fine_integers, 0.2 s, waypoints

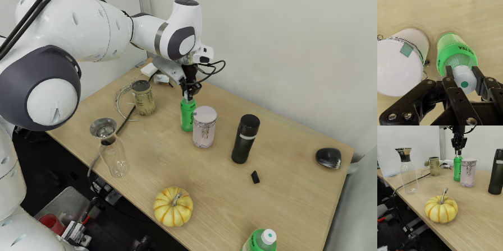R 654 11 197, 1 0 -100, 30 95 0, 29. Camera 102 -364 779, 55 37 -75, 56 -83 0
65417,1099,19700,4771,31000,28,2942

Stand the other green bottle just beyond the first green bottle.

63998,1516,22230,4755,31070,141,0
